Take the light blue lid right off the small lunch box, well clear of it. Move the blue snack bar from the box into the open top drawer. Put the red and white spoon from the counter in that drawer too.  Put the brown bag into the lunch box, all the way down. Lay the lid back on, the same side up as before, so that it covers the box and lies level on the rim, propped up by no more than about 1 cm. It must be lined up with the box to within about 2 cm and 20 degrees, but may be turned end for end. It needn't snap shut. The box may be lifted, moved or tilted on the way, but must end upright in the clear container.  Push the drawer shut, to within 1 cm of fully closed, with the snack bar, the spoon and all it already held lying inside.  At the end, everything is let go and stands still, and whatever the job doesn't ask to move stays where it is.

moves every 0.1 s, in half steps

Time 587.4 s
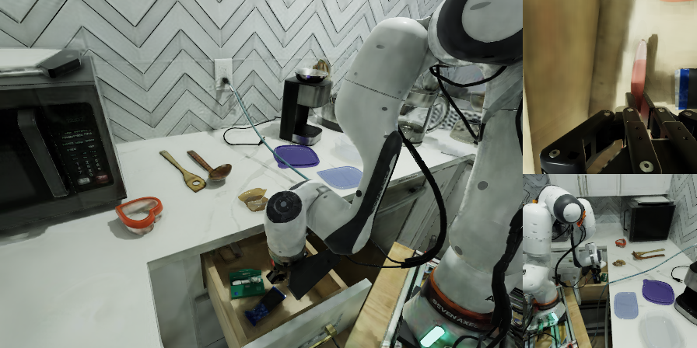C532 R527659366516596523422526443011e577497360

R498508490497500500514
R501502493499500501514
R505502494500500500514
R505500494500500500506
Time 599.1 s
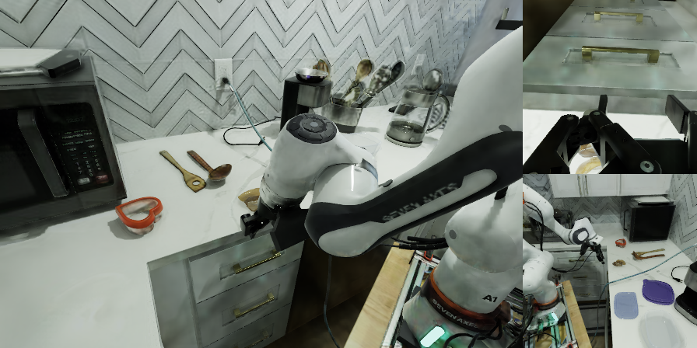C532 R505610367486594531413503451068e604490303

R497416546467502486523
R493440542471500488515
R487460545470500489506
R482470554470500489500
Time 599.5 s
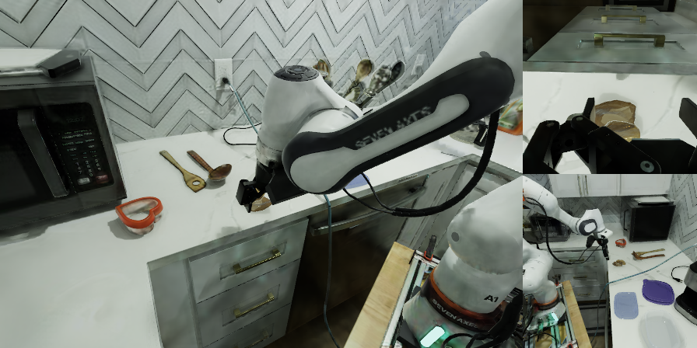C532 R506601377492597521412502453087e604488309

R481476561470500489500
R483482546475498492500
R483486541478496491500
R483486531481496491500
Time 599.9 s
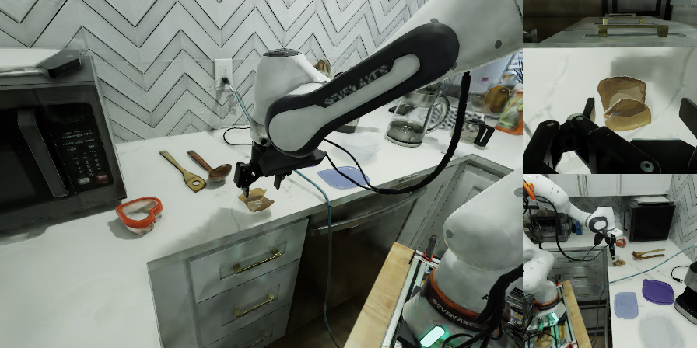C532 R504599386495599511411501455087e599486319

R486484528483496493500
R487484523484496494500
R491486519487496494500
R494488513487496494500
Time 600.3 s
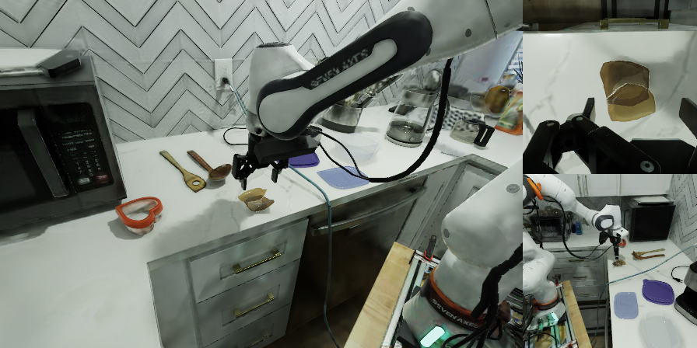C532 R502597391497600506410500456087e596486326

R494488510488496495500
R495486509488496495500
R496486510491496495500
R498488509491494495500
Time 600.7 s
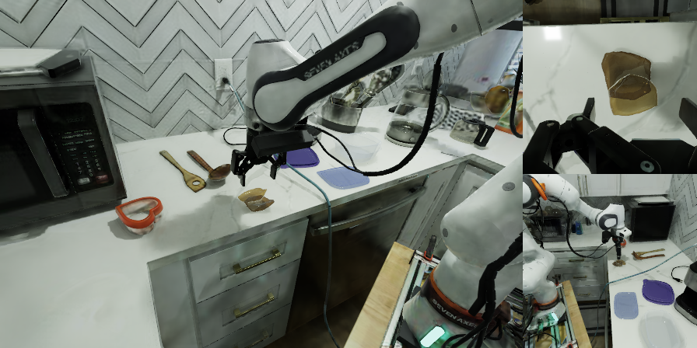C532 R502596394498600503410500457087e595486329

R499490501491494495500
R500490497493494496500
R501492493494494498500
R501492490496494496500
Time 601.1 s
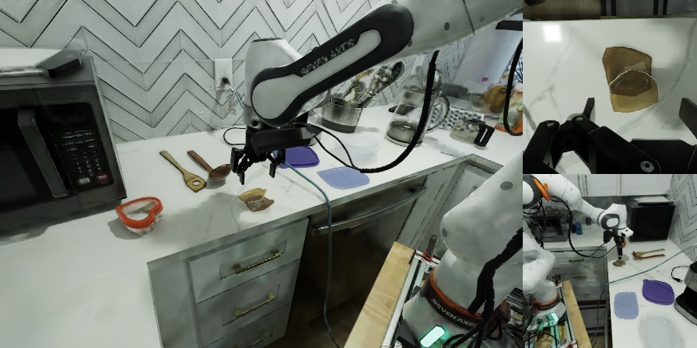C532 R501596395499600502410499456087e594486331

R502492489496494496500
R502492489496494496500
R499492492497496497500
R498494493
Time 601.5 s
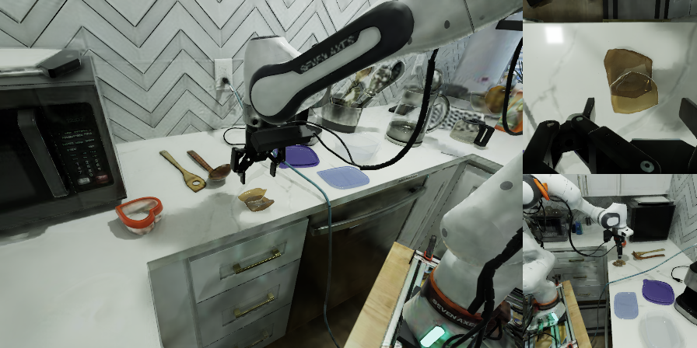C532 R502595395500600501411500455087e594486331

R498498493
R498500496
hold
hold
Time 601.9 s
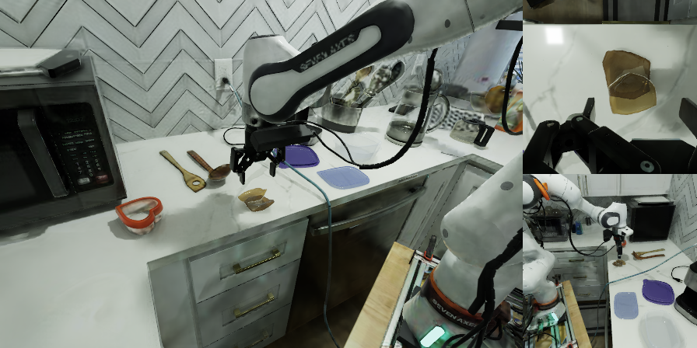C532 R501595394500600500411500454087e594486331

hold
hold
R500514500499484501500
R499528499499468501500
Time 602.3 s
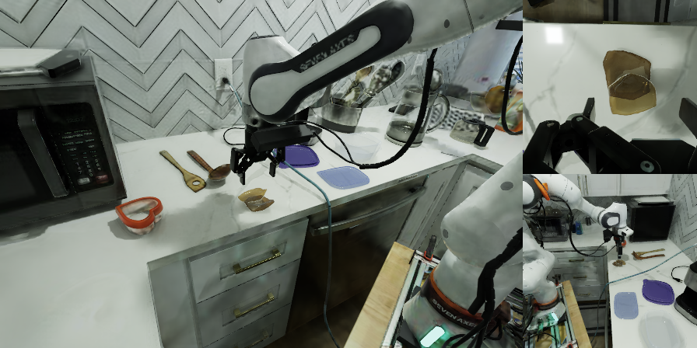C532 R502596394501600500413500451087e594486332

R499544499499462501500
R500556500501462501500
R500568503503474503500
R500574503503484503500
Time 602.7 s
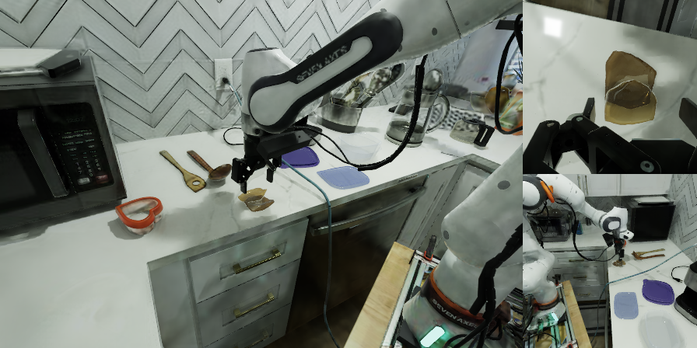C532 R501602394501600498422500437087e593487336

R500572503503492503500
R500568503504496504500
R499554501504498504500
R500542500
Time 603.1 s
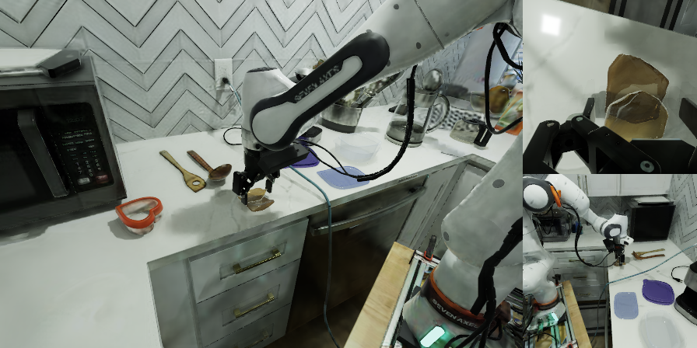C532 R502611394501600497425499434087e590488341

R500526500506502502500
R500514500506502502500
R499508501506504502500
R499504501506504502500
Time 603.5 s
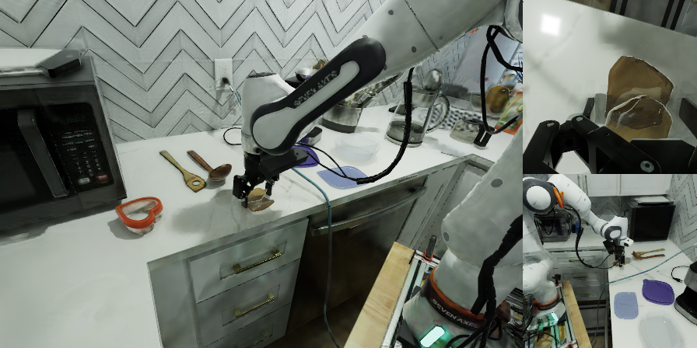C532 R502614394502600497425499433087e590488343

R499504501506504502460
R499504501506504502460
R500504497504504504460
R503504497503504503460
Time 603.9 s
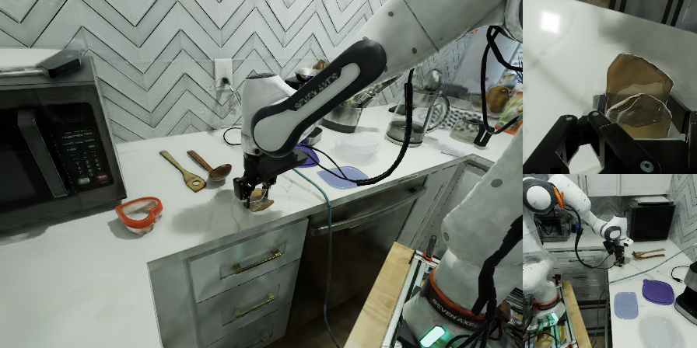C532 R501614394500600499425499434065e590488343

R504502498501502501460
R507502498503502500460
R508502499501500499460
R508500499501500499460
